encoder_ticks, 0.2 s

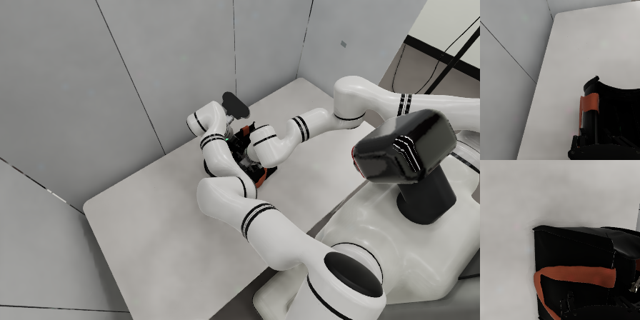R joints 95 121 -131 -48 -134 -86 163, 409 23 135, 41 -17 -90, 91 10 39, 51. L joints -73 -111 79 28 130 66 -107, 509 -5 139, 24 -46 -85, -97 -13 -21, 30. Camera 55 323 866, 43 -33 -84, -62 -79 -1
3129,3425,554,1500,527,1074,3899,51,1214,780,2951,2371,3530,2802,827,30

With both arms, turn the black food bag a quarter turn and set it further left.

3129,3426,553,1501,527,1073,3903,10,1216,781,2949,2374,3530,2801,829,0
